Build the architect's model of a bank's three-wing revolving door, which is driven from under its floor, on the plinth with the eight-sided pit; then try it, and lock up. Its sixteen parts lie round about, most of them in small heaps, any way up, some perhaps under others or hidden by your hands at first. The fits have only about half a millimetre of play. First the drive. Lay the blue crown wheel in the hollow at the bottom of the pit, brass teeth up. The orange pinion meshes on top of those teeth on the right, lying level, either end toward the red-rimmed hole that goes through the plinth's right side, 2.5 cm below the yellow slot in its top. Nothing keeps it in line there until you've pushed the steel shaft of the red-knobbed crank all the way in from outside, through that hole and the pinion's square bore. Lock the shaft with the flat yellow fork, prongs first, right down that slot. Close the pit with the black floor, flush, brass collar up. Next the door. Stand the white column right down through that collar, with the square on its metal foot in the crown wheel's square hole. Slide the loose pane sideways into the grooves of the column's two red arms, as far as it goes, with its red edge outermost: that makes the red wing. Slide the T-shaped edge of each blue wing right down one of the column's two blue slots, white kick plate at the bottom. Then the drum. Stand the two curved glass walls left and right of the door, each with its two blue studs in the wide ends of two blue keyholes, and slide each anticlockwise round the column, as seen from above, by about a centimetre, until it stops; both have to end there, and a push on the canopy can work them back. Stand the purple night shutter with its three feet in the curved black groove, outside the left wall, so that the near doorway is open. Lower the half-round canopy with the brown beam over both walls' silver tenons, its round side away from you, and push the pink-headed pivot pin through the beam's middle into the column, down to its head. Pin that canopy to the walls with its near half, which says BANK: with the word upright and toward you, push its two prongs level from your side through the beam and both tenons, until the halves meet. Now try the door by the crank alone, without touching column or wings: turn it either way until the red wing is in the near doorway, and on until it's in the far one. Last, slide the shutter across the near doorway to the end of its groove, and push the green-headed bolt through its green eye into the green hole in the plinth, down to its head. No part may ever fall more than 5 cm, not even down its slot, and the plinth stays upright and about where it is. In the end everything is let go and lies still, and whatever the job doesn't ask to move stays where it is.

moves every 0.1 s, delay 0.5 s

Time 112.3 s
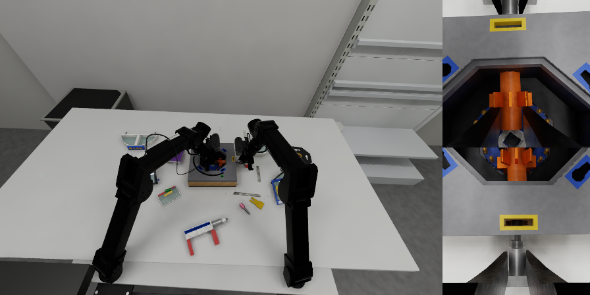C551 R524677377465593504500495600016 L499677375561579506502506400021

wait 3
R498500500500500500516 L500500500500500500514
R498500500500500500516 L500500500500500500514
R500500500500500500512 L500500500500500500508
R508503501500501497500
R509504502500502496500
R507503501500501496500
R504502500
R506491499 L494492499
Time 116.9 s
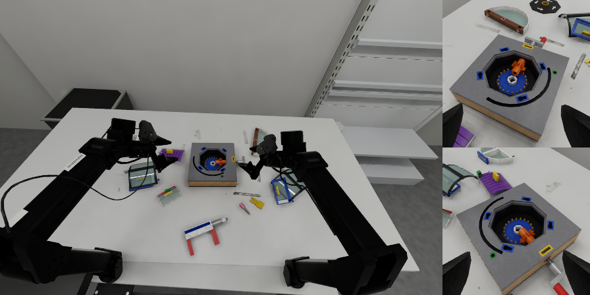C551 R523636355431554547557501582087 L457633356575552541548500412087

hold
R503512507499493497460
R506523515497487493460
R510531518497482493460
R511531516497480495460
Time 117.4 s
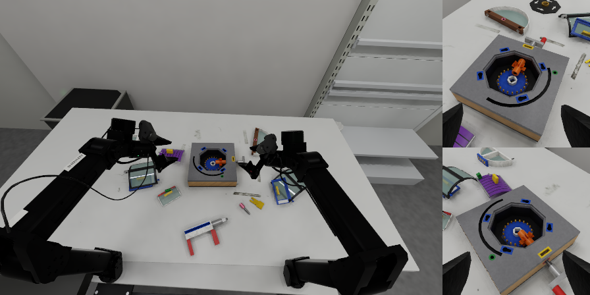C551 R523636355431554548557501582087 L457633356575552541548500412087

R507519508499486497460
R507519507500486500476
R509521512500484502500
R509522510499487502500
R510521507500487504500
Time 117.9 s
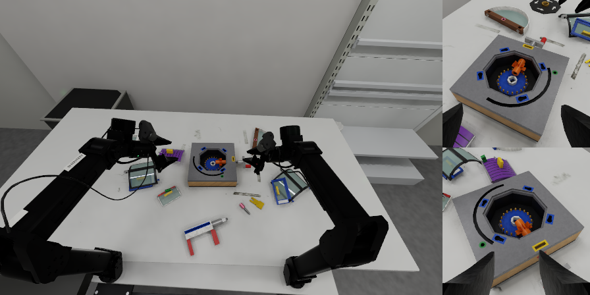C551 R526646363427560532542503591024 L457633356575552541548500412087

R511521511501486508500
R511522510500488508500
R511523508501490509500
R511522511503491512500
R512523510502492511500
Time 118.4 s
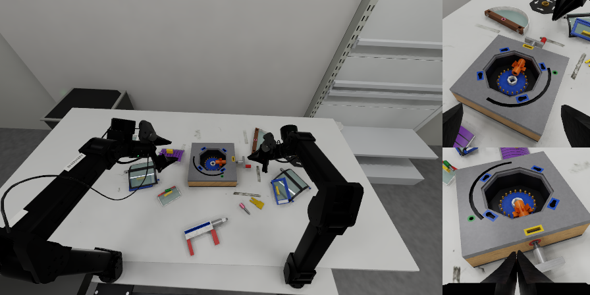C551 R530655368421558517523503597000 L457633356575552541548500412087

R506521507502494510500
R500517505503496510500
R499516506502498509500
R500512504501498506500
R495506502501499504500
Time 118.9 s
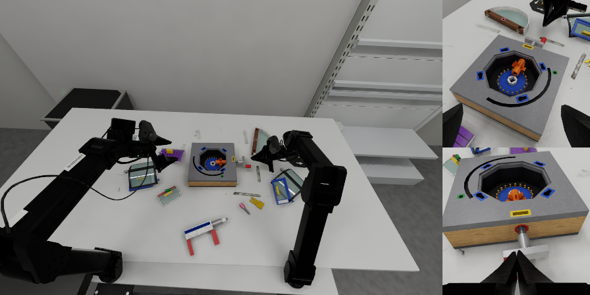C551 R538668375411546506509504600000 L457633356575552541548500412087

R492504499
R490504499
R490502499
R493500499
R494500498
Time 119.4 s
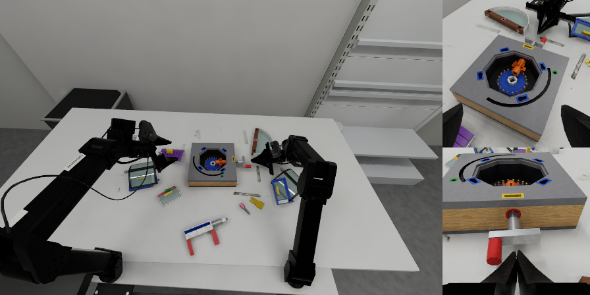C551 R538674378407536505505499600000 L457633356575552541548500412087

R493501498
R492501498
R495501498
R498500498
R499499498
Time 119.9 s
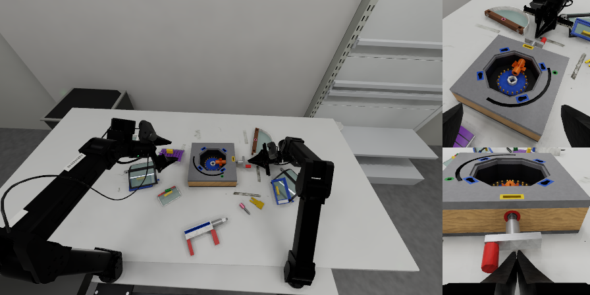C551 R534676378407535505505498600000 L457633356575552541548500412087

R499499498
R499499498
R499499498
R499499498
hold
